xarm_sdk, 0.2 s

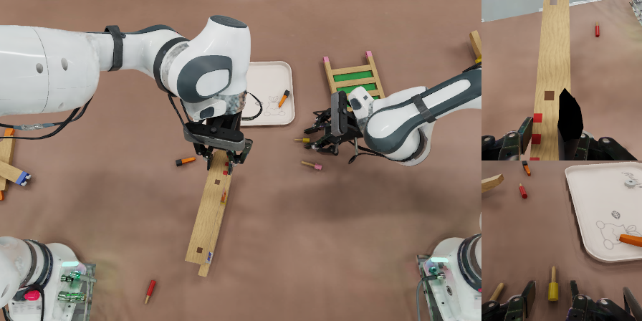R 361 -172 18, 5 71 -71, 100 -7 0, 42. L 219 74 186, -48 11 -87, 23 97 -1, 44. Camera -82 7 1034, 35 2 -94, -1 -100 -2
right.set_servo_cartesian([361.4, -172.2, 17.8, 179.9, -45.1, 86.0])
right.set_gripper_position(417)
left.set_servo_cartesian([219.2, 74.1, 185.8, -179.5, -29.6, 166.2])
left.set_gripper_position(436)

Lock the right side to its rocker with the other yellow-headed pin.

right.set_servo_cartesian([359.4, -174.2, 17.8, 180.3, -44.7, 85.8])
right.set_gripper_position(19)
left.set_servo_cartesian([219.2, 74.3, 185.9, -179.5, -29.6, 166.2])
left.set_gripper_position(38)
